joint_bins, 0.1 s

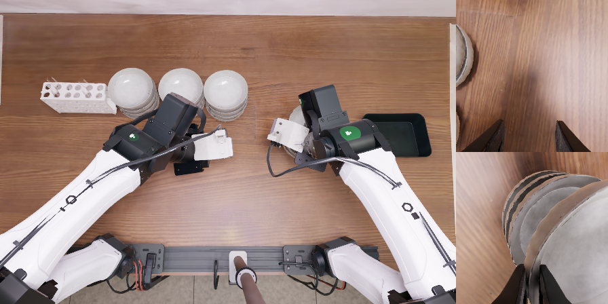R joints 16 75 58 -57 9 -56, 265 -197 144, 30 -8 -95, 91 -29 31, 10. L joints -32 79 56 -42 14 49, 247 47 140, 22 -42 -88, -97 -15 -17, 37. Camera 59 -4 785, 28 -1 -96, 1 -100 1

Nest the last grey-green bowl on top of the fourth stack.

128 129 127 130 128 128 0 128 128 128 128 128 128 100
